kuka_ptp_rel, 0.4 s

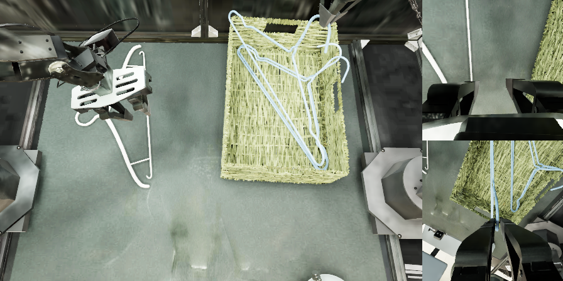R joints -44 -2 -17 11 104 23, 207 -195 343, -10 19 -98, 43 -87 -22, 3. L joints 24 -7 29 -3 49 -71, 140 130 141, 8 -35 -94, 13 -93 35, 34. Camera -117 -18 710, 33 -1 -94, 1 -100 1

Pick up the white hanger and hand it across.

R: PTP_REL {A1 -0.25, A2 0.77, A3 -1.10, A4 -2.40, A5 1.97, A6 -3.17}
R: GRIP(0.0)
L: PTP_REL {A1 7.77, A2 4.39, A3 4.45, A4 3.74, A5 3.82, A6 -10.80}
L: GRIP(34.3)
